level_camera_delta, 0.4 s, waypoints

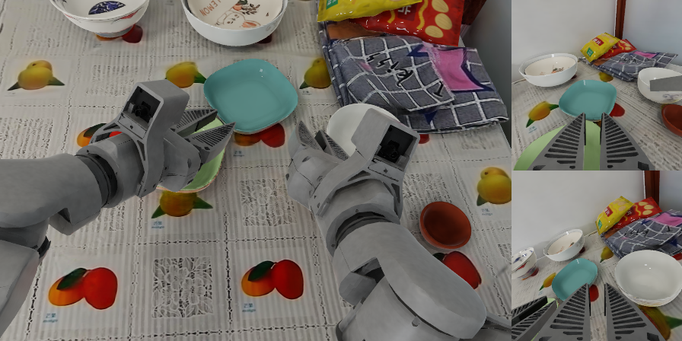R 109 472 341, -5 54 84, 92 36 -17, 25. L -21 505 379, 49 52 70, 81 4 -59, 27. Camera 574, 6 86 51, 100 -7 0

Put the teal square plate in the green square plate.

R575490490500500499502 L565500515514526520501
